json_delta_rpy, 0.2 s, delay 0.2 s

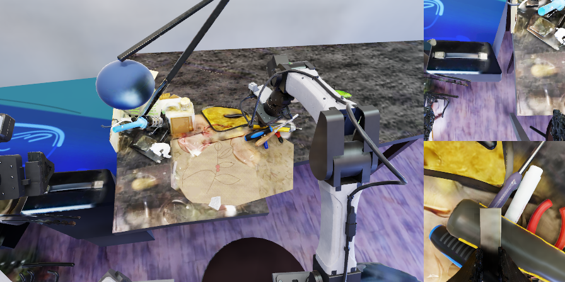R 479 -164 59, 14 15 -98, 46 -89 -7, 14. L 209 364 313, 58 6 -82, 5 -100 -4, 94. Camera -1 32 709, 54 -3 -84, -5 -100 0

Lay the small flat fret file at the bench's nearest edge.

{"right": {"position": {"x": -4.1, "y": 3.1, "z": 38.9}, "rotation": {"roll": -0.3, "pitch": -1.6, "yaw": -0.5}, "grip": 0.08}}
